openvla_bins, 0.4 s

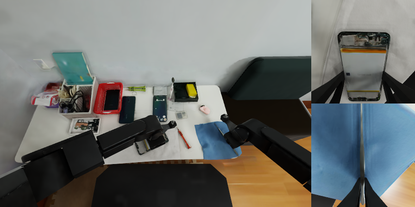R 347 180 651, 0 51 86, 90 -37 22, 6. L -10 168 649, 0 50 86, 42 78 -46, 61. Base. Camera 669, 0 -50 -86

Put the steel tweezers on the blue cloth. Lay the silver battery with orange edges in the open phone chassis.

128 127 129 130 128 127 54 128 128 128 128 128 128 184 128 128 128
